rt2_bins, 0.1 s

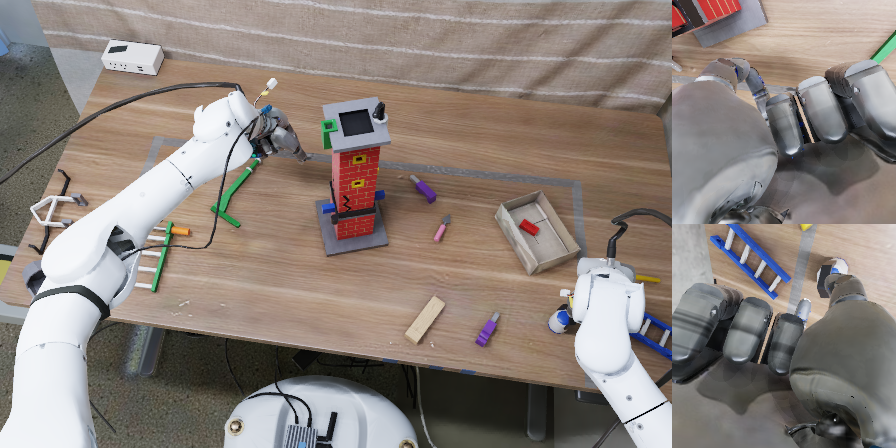R 439 -470 139, -29 -22 -93, -82 55 12, 26, tips -48 -145 233, -46 -177 233, -20 -143 135, 1 -143 131, 21 -149 124. L 693 83 156, -32 -47 -82, 71 45 -54, 0, tips -57 161 213, -58 167 214, -32 149 122, -11 151 120, 9 156 112. Camera 32 -62 1116, 47 6 -88, 12 -99 0

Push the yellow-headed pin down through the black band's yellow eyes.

0 124 125 123 126 131 125 179 128 128 128 128 128 128 128 128 128 128 128 128 128 128 128 128 128 128 128 128 128 255 128 128 128 128 128 128 128 128 128 128 128 128 128 128 128
